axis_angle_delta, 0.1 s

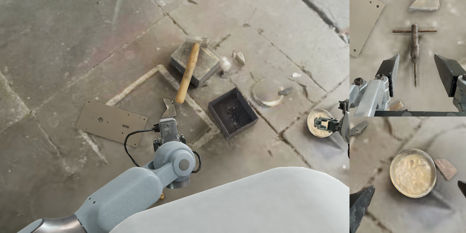R 243 -536 96, 37 -18 -91, -43 -90 0, 101. L 356 -42 71, 41 -6 -91, -13 -99 0, 44. Camera 94 21 1195, 28 -9 -96, -31 -95 0

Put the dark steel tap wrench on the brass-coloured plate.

right gripper: 10.1
left position: 0.5 -0.1 -1.8; rotation: 0.73 -0.06 0.68 0.6; gripper: 4.4
